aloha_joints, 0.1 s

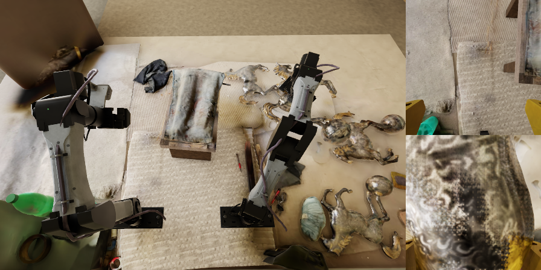R joints -24 125 122 -61 9 23, 471 -454 312, 35 -31 -89, -74 -67 -5, 85. L joints 12 77 98 -84 7 11, 275 259 453, 48 -1 -88, -2 -100 0, 94. Camera -92 -49 1026, 47 0 -88, -1 -100 -1
[0.207, 1.336, 1.716, -1.466, 0.115, 0.199, 1.00, -0.418, 2.179, 2.134, -1.064, 0.150, 0.400, 0.90]

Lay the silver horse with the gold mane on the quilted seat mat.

[0.207, 1.336, 1.716, -1.466, 0.115, 0.199, 1.00, -0.460, 2.252, 2.040, -0.994, 0.125, 0.365, 0.47]
